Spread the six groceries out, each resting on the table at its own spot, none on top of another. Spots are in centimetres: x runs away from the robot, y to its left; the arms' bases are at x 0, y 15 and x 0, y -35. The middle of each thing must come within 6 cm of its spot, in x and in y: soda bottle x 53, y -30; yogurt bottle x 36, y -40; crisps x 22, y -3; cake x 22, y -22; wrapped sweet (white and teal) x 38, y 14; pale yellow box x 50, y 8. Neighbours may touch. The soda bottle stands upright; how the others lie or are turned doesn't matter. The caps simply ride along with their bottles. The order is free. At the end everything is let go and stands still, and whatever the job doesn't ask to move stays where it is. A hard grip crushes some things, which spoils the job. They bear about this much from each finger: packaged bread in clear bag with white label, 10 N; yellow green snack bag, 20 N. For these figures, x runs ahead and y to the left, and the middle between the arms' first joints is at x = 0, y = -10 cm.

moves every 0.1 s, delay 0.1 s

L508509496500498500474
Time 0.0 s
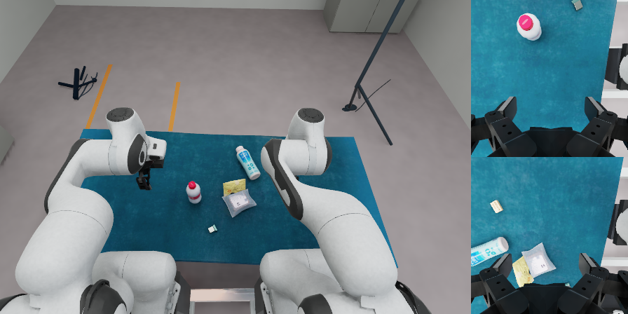C556 R554712371499600500504500400085e558627252 L430714369500600498502498400085e433626252

L516519493500497500474
L531537486500493500474
L544553479500489500489
L554564473500487499500
L557569470500485499500
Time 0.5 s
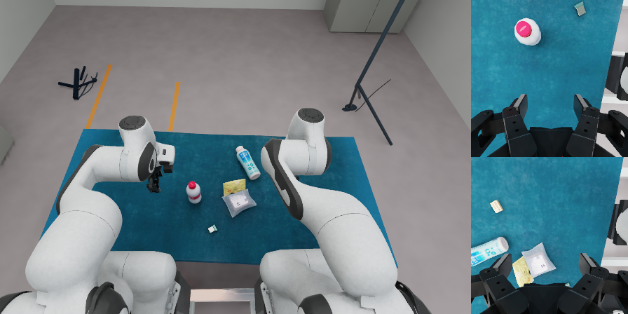C556 R554712371499600500504500400085e558627252 L442727365499600499511499401059e433626252

L556570469500485499500
L555570470500484499500
L555571471499485499500
L555572472498485499500
L555574473497486500500
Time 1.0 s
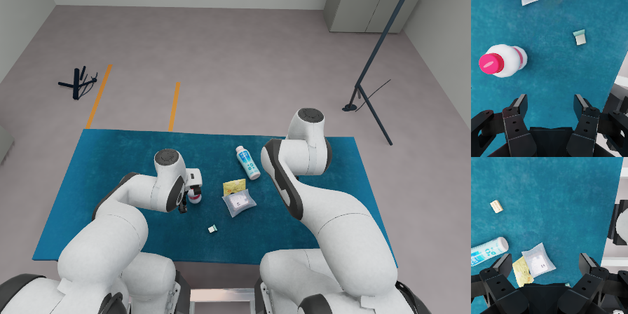C556 R554712371499600500504500400085e558627252 L462750355500600503528503404059e436624261

L555576473497487500500
L552576474496487499500
L550577474495487498500
L540570477494486498500
L532563482494487498500
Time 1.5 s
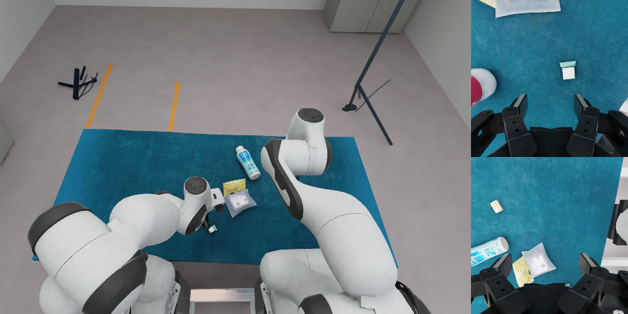C556 R554712371499600500504500400085e558627252 L477771348498600505540506408059e442620284

L522549491494490497500
L515539497495492496500e501519587
L509528500496494497500e500516562
L505520499496496498500
L505513498497498499500
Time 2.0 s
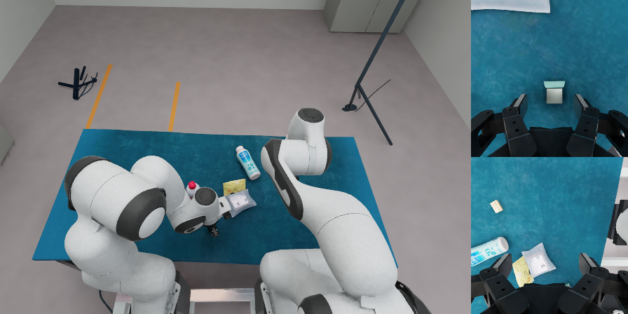C556 R554712371499600500504500400085e558627252 L482784346500600501548501412059e444623309

L505507497
L504505498
L503504498
L502504498
L502504498
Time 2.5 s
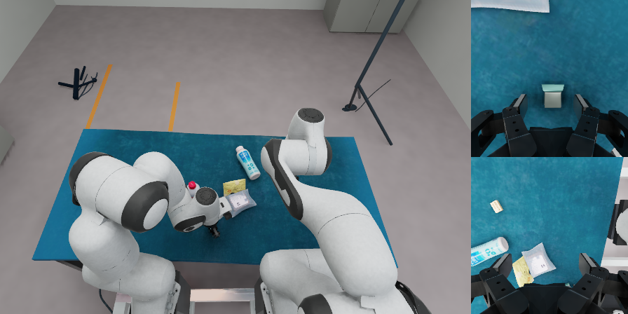C556 R554712371499600500504500400085e558627252 L483784346500600501548501412059e445624313

L501504499
L501503500
hold
hold
hold
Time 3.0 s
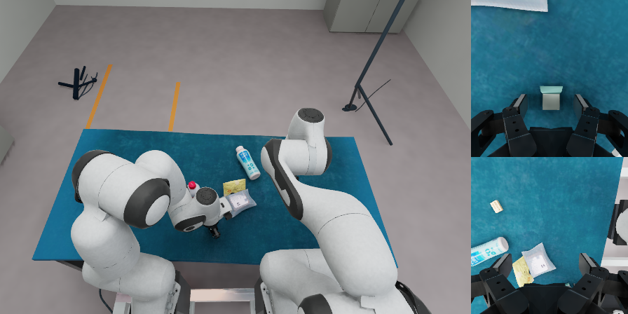C556 R554712371499600500504500400085e558627252 L483785346500600500548500413059e445625314

hold
hold
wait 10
L499499500500500500460
L499499500500500500460
L499499500500500500460
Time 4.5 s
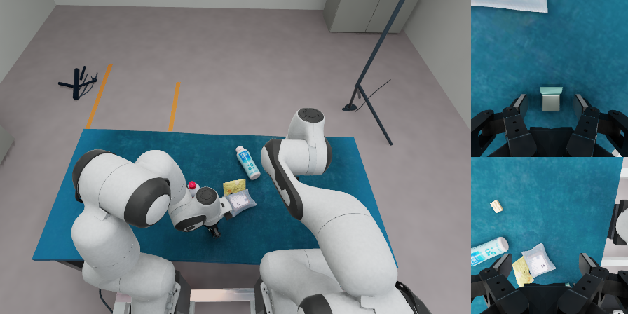C556 R554712371499600500504500400085e558627252 L483785346500600500548500412036e445625315

L499499500500500500460
L499499500500500500472
L498499500500500501476
L498499500500500501476
L498499500500500501476
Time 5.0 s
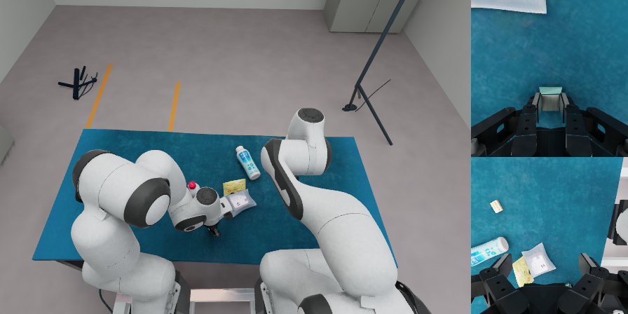C556 R554712371499600500504500400085e558627252 L483785346501600500548500412024e445625315

L498499500
L498499500
L498499500
L498499500
hold
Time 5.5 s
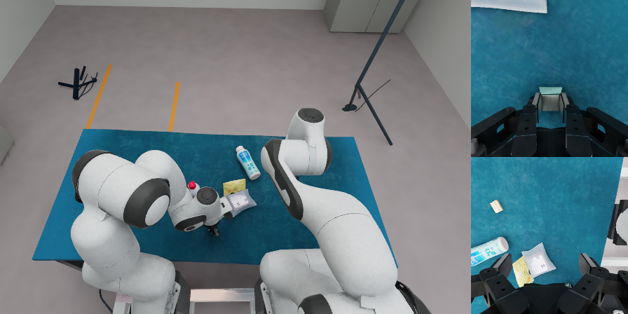C556 R554712371499600500504500400085e558627252 L483785346500600500548500412024e445625314

hold
hold
L495491499
L490481500
L468474503
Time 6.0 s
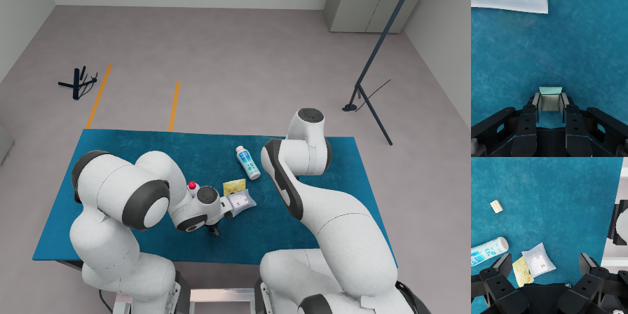C556 R554712371499600500504500400085e558627252 L484784345501600498549498413024e445624310

L446470507e500484419
L422472512503501501490e515490411
L407475515503501501490e533499410
L402478529504501501490e530502439
L398481542503501502490e523503471
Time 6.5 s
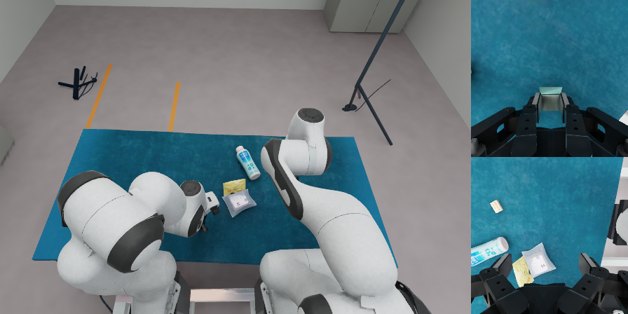C556 R554712371499600500504500400085e558627252 L462776349501600499548498412024e447621295

L407484560e508502511
L424487573
L451498578
L473508582499500495490
L495525569500499492490e370515589
